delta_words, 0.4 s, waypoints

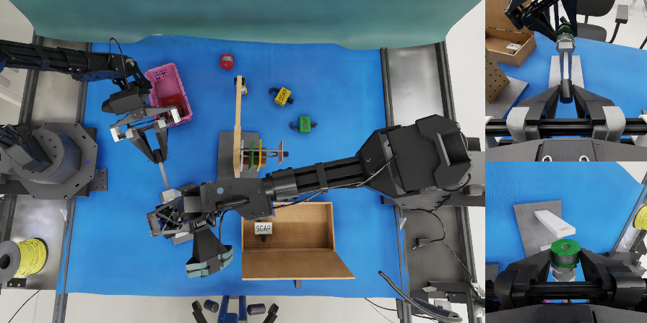R -140 653 -9, -44 88 -18, -83 -48 -29, 37. L -192 658 139, 30 34 -89, -95 0 -32, 18. Camera 771, 1 98 19, 100 -1 0

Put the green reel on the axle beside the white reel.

R left 3 down 2 away 10 tipleft 1 close 11 L left 1 down 2 near 4 ccw 1 tipright 1 close 4
